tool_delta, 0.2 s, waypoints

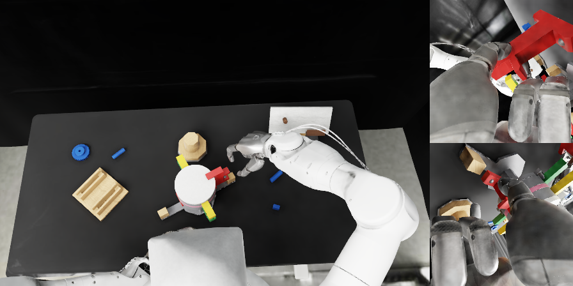R 54 1126 427, -32 92 -23, 41 -9 -91, 41, tips -58 -66 200, -54 -116 199, -30 -76 98, -10 -80 91, 9 -86 81. L -59 1153 186, 93 36 6, -16 25 96, 19, tips -43 82 191, -43 110 191, -25 80 97, -5 82 92, 13 87 82. Camera 1240, -1 91 41, 100 2 0

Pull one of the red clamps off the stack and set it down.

R500500500500500500503t500500500i500500500 L520505508500500500481i500500500
